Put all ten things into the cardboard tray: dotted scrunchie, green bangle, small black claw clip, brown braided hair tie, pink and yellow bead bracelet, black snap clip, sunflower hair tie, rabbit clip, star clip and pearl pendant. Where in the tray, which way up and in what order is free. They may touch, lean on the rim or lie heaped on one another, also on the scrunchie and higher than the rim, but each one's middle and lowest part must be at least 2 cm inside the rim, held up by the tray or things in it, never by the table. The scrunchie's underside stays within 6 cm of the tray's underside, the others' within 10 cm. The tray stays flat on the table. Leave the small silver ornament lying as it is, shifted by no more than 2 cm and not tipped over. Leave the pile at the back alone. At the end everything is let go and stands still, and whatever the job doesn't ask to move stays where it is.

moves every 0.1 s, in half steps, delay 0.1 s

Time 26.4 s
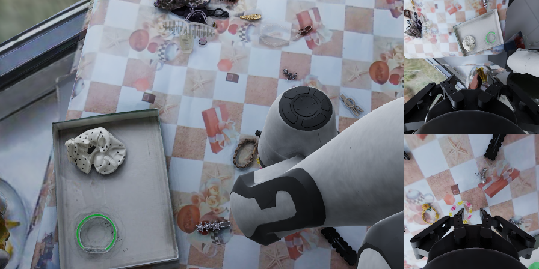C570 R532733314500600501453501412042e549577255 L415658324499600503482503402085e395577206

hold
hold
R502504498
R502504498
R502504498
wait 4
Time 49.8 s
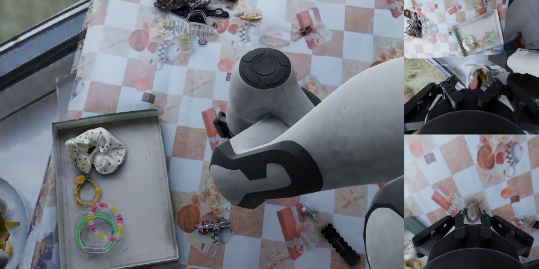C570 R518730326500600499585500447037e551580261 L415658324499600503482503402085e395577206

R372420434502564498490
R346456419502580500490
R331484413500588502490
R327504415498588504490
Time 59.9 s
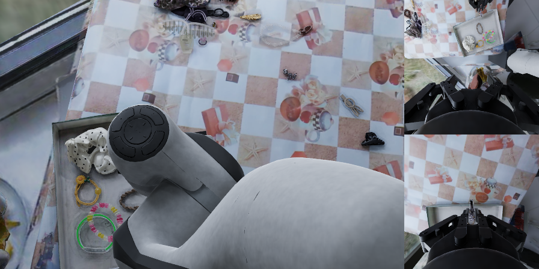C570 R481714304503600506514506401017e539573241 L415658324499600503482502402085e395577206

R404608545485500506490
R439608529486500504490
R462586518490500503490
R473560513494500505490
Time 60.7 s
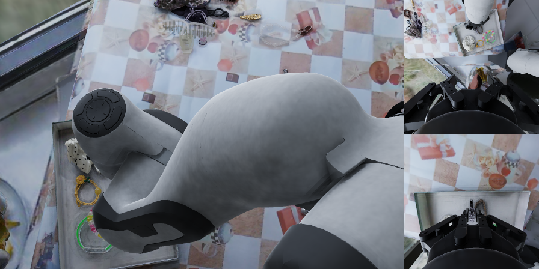C570 R468729310502600500514500401017e533584263 L415658324499600503482502402085e395577206

R481516508
R483516508
R485518506
R486516504
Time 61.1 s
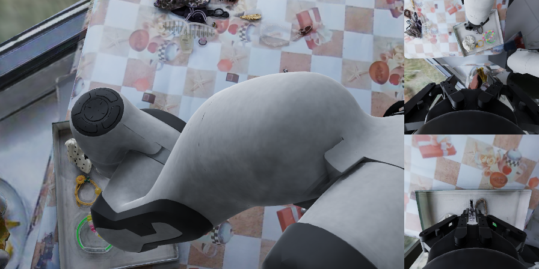C570 R467729311502600501515500401017e533584263 L415658324499600503482502402085e395577206

R490512503
R496506502
hold
R502496500
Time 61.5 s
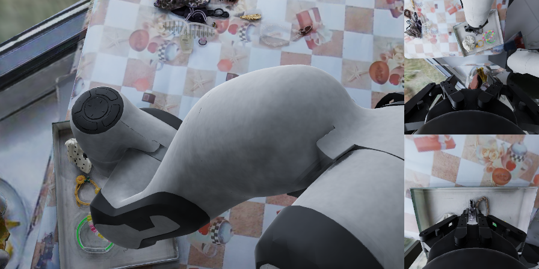C570 R465731311501600499514499401017e532586266 L415658324499600503482502402085e395577206

R502494500
R502494498
R502494498
R504494498
R504494498
R504494500
R504494500
R504494500
R504494500
R504496498
R504496498
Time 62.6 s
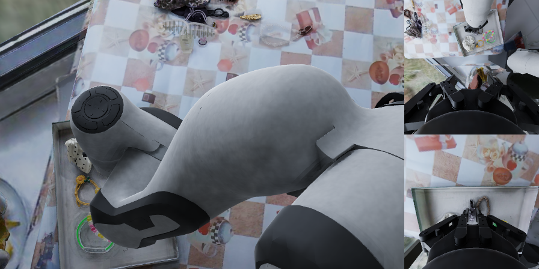C570 R465731311500600500514500401017e532586266 L415658324499600503482502402085e395577206

R504498496
R504500496
R505500493
R503500494
R504500496500500500515
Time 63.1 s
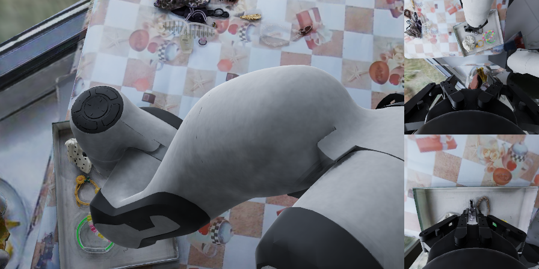C570 R465731311500600500514500401017e532586265 L415658324499600503482502402085e395577206

R502498498500500500515
R504478500500500500515
R506458501500500502506
R545434509
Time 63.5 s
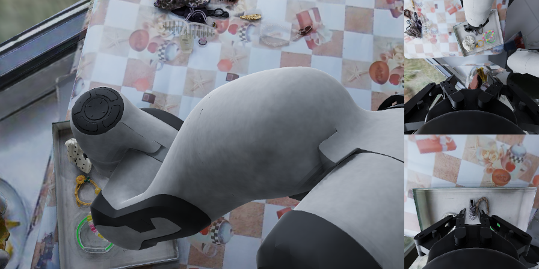C570 R466730311501600500515500401032e533585264 L415658324499600503482502402085e395577206

R582418513
R635432523498502500500
R668452527
R686476525498504500506
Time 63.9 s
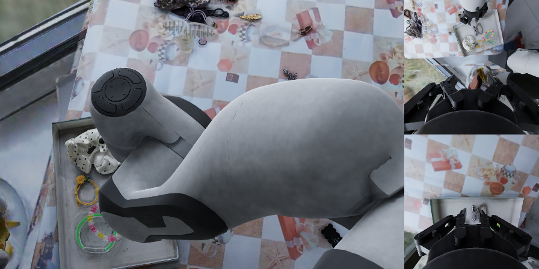C570 R477720315501600501514501401031e539579257 L415658324499600503482502402085e395577206

R684492521496504502506
R676498522498504504509
R672500527498504504500
R669498531501504506507
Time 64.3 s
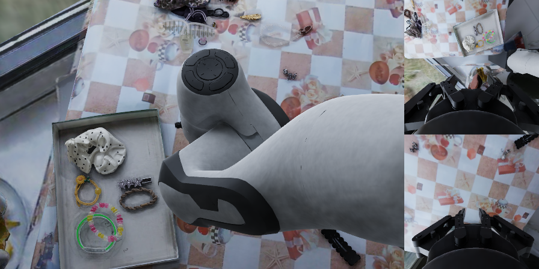C570 R506718319503600500512499401039e546574248 L415658324499600503482502402085e395577206

R669498533501504506500
R669496535501504506507
R669498535501504506500
R667498535503504506506
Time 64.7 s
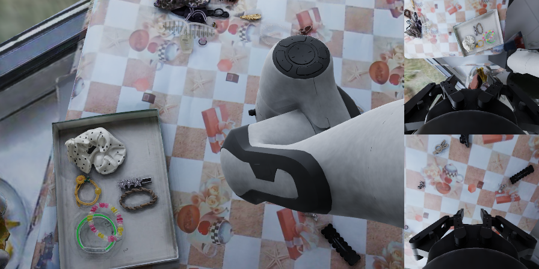C570 R534718323502600499510499400047e552573246 L415658324499600503482502402085e395577206

R665500538503504506500
R666502540503502506506
R666504546501502506500
R653526549501502506505
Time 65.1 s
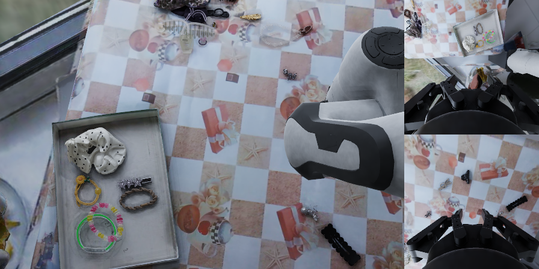C570 R561717327503600500508500400053e558573246 L415658324499600503482502402085e395577206

R641552550499502506500
R596584543497500506500
R559606540497498506500
R526604535499498506500
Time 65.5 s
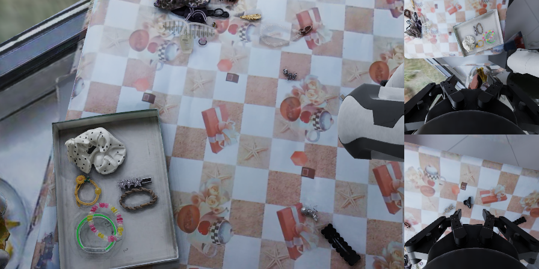C570 R581720330503600500505500400056e564575250 L415658324499600503482502402085e395577206

R509592529499496506500
R505570528
R507550525
R509534525
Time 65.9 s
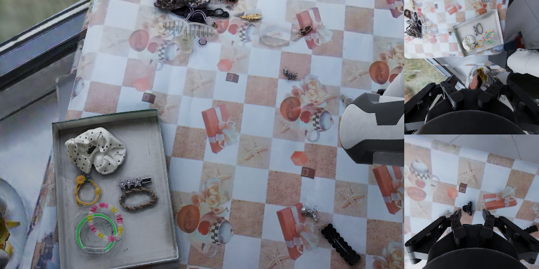C570 R582731330500600499506499400056e569580258 L415658324499600503482502402085e395577206

R509524525
R509522523
R509522523
R508522521
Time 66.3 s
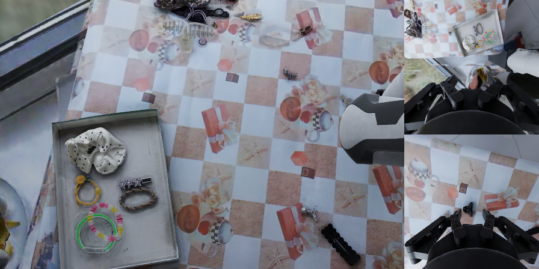C570 R583731331500600499506499400056e570581260 L415658324499600503482502402085e395577206

R508522521
R506522519
R504520514
R501514508
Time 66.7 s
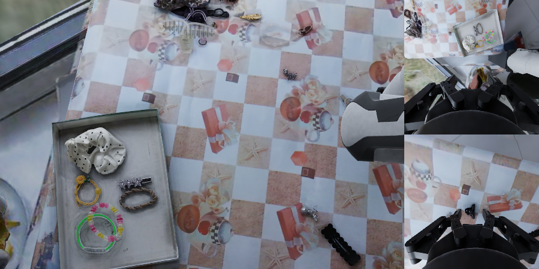C570 R584733333500600500507500400056e571582261 L415658324499600503482502402085e395577206

R500506504
hold
R500492498
R500490496
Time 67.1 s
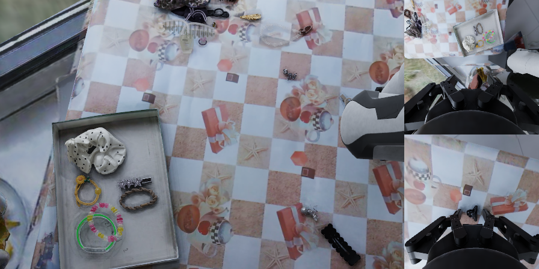C570 R584735334499600499507499400056e572584264 L415658324499600503482502402085e395577206

R500492496
R500492496
R500492496
R500492496
R500492496
R499492494
R499494494
R499496492
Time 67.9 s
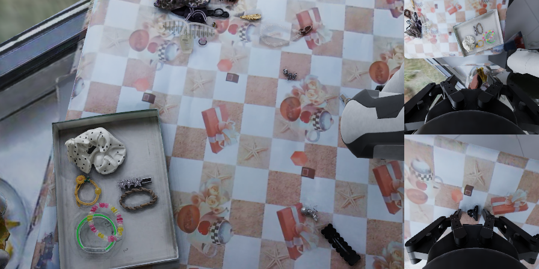C570 R584735335500600500507500400056e572584263 L415658324499600503482502402085e395577206

R499498490
R497500490
R499500492
hold
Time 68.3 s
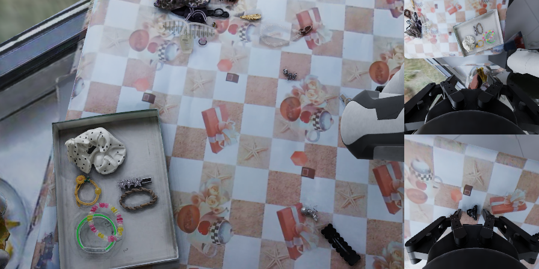C570 R584734334500600500507500400056e572583263 L415658324499600503482502402085e395577206

hold
hold
hold
R500500502500500500460
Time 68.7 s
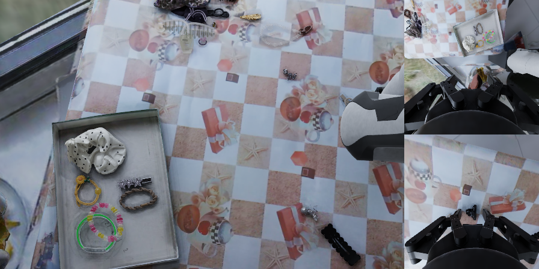C570 R584734333500600500507500400056e572583263 L415658324499600503482502402085e395577206

R500502502500500500460
R500500502500500500460
R500500502500500500461
R500502500500500500475
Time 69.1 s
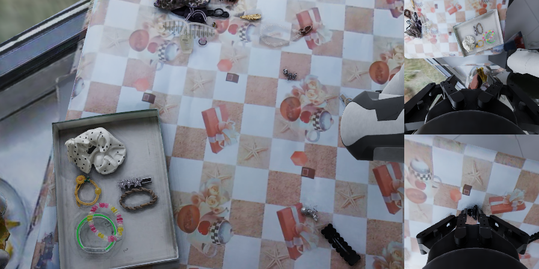C570 R584734333500600500507500400025e572583262 L415658324499600503482502402085e395577206

R500502500500500500474
R500502500500500500474
hold
R498480500
R498458500
R468422498
R433392498500496500490
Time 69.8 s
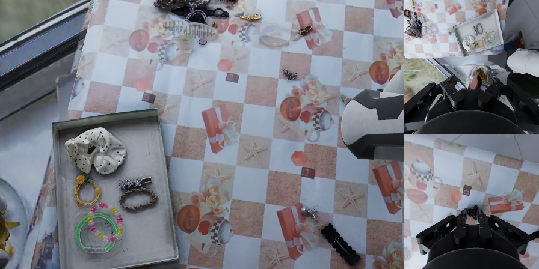C570 R584732333501600499507499400026e570582261 L415658324499600503482502402085e395577206

R378402492502494502490
R339424482502492502490
R312456475502490502490
R301482470500490502490
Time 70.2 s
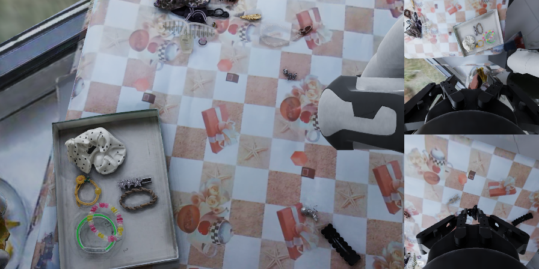C570 R568719334502600500513500401026e562576252 L415658324499600503482502402085e395577206

R304496474500490504490
R308500479500488504490
R313498485500488504490
R316498489500488504490
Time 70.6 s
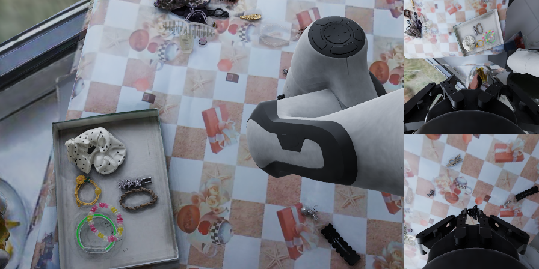C570 R537718330502600500522499402026e554574250 L415658324499600503482502402085e395577206

R314498491500486502490
R312500497500486502490
R307504504498486502490
R303510506496486504490
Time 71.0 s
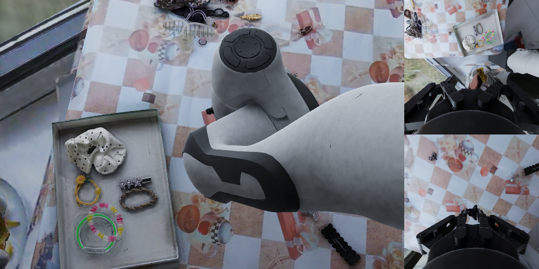C570 R510716326502600501530501405026e547575250 L415658324499600503482502402085e395577206

R302522508496488504490
R300532509494490505490
R328560509494492505490
R354582513494494505490
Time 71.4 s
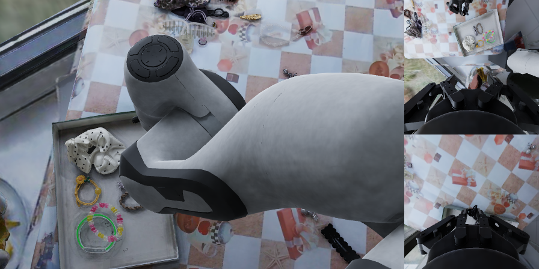C570 R483716323502600502538501408026e541578256 L415658324499600503482502402085e395577206

R405592517494498505490
R444594520494502503490
R468576524496504504490
R478556523498504504490
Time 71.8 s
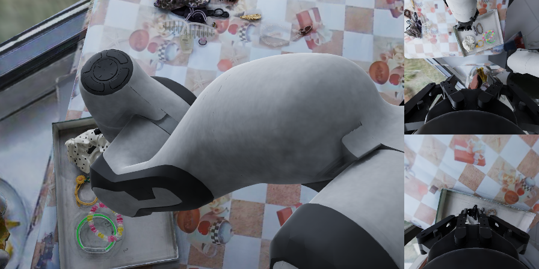C570 R470726322502600500542499409026e535585266 L415658324499600503482502402085e395577206

R478534521500504504490
R478518517502504504490
R476510515502504504490
R476510515502504504490
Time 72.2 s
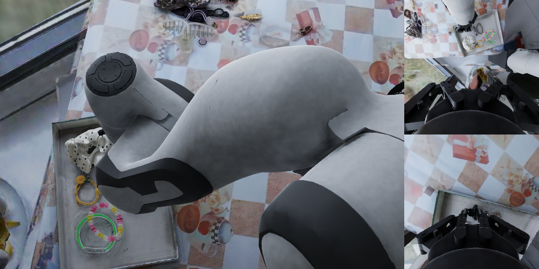C570 R470730323502600499541498409026e534589269 L415658324499600503482502402085e395577206

R478510515500504504490
R479510514
R481512512
R485512508
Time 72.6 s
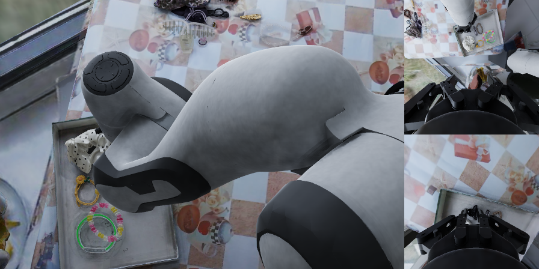C570 R469730324502600500540499408026e533589270 L415658324499600503482502402085e395577206

R490512503
R496506500
hold
hold
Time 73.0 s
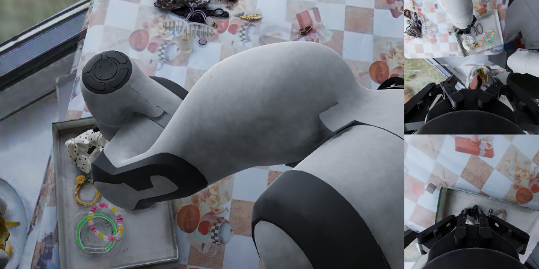C570 R467732325500600499540499408026e533591271 L415658324499600503482502402085e395577206

hold
R502496500502500500514
R502496500502500500514
R506474499500500500514
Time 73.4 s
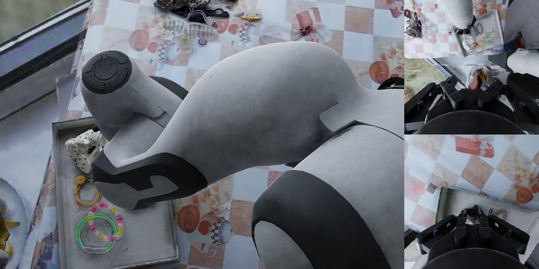C570 R467732325500600500540499408029e533591271 L415658324499600503482502402085e395577206

R510454499500500500507
R547424509500508500500
R586398514500516500500
R641408520498530500500
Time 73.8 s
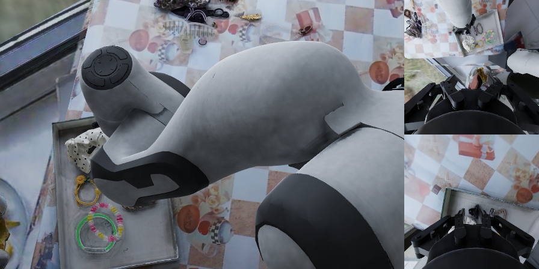C570 R468728328500600501537501407039e534589270 L415658324499600503482502402085e395577206

R681428518498540498500
R703458513496550498500
R706478507494556499500
R698488510496564500505
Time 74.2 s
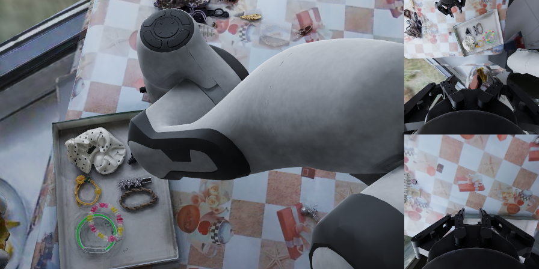C570 R492719336501600501516501401039e543582263 L415658324499600503482502402085e395577206

R691490513498568502505
R683490515498572504505
R679488514500574504500
R677486516500576504500
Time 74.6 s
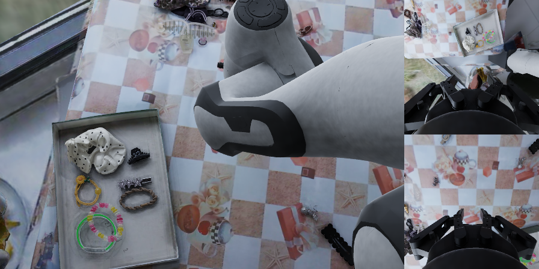C570 R522720342502600500482500402045e550580260 L415658324499600503482502402085e395577206

R675486516500576504500
R673486519500572504500
R670486525500570504500
R656506531501562506500
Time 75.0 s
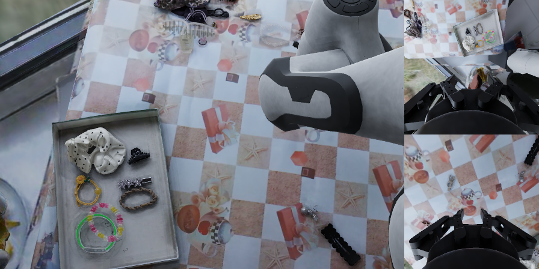C570 R551720347503600500447501415045e557580261 L415658324499600503482502402085e395577206

R645528532501556506500
R597562523499544506505
R555588520497534508505
R514588515499524508500
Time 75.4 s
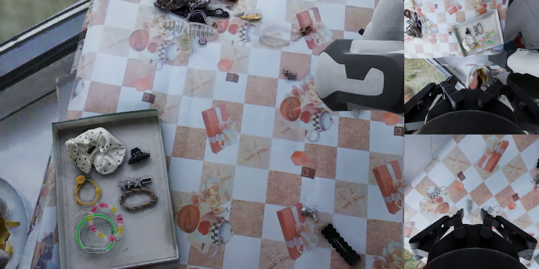C570 R575722350504600501426503432048e563582263 L415658324499600503482502402085e395577206

R493576511499516508500
R489552509499510506500
R491530507501508506500
R493512507500506504500
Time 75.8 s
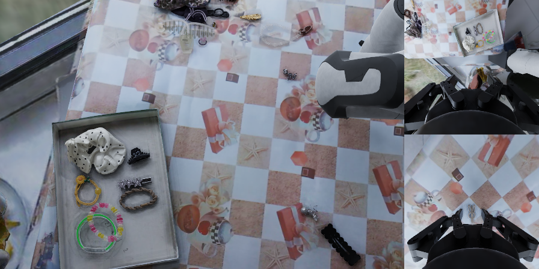C570 R576734351502600499422501437050e565588271 L415658324499600503482502402085e395577206

R495502507500504504500
R494498505
R496498502
R496500500
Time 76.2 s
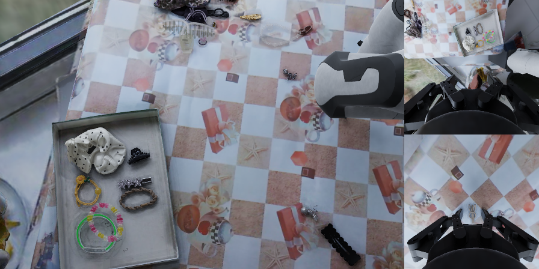C570 R576735352502600500422501438050e565589272 L415658324499600503482502402085e395577206

R496500500
R496500500
hold
hold
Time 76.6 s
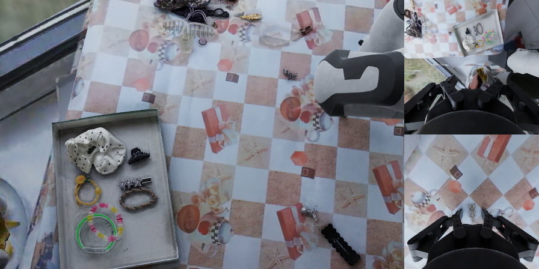C570 R575734352501600500420501439050e565589272 L415658324499600503482502402085e395577206

hold
hold
hold
hold
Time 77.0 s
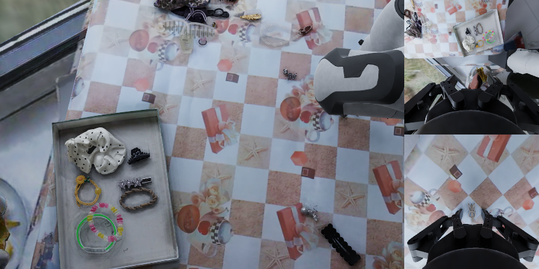C570 R575734352500600500421500439050e565589272 L415658324499600503482502402085e395577206

hold
hold
R500500500500500500460
R500502500500500500460
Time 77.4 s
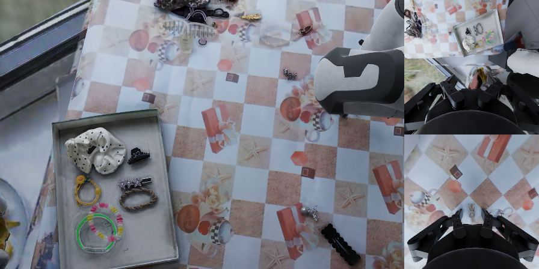C570 R575734352500600500421500439049e565589272 L415658324499600503482502402085e395577206

R500500500500500500460
R500500500500500500467
R500500500500500500482
R500500498500500500482
